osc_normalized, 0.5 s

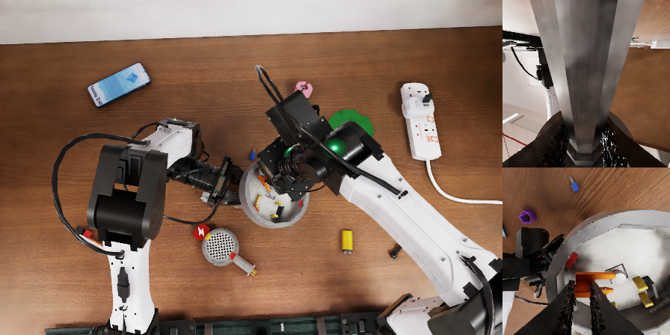R 282 -9 206, 18 39 -90, -72 -57 -39, 12. L 272 15 105, -37 -92 -16, 93 -37 0, 30. Camera 33 24 906, 35 0 -94, -4 -100 -1

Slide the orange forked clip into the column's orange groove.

[0.014, 0.025, -0.050, 0.000, 0.000, 0.000, 1.00, 0.000, 0.000, 0.000, 0.000, 0.000, 0.000, 0.67]
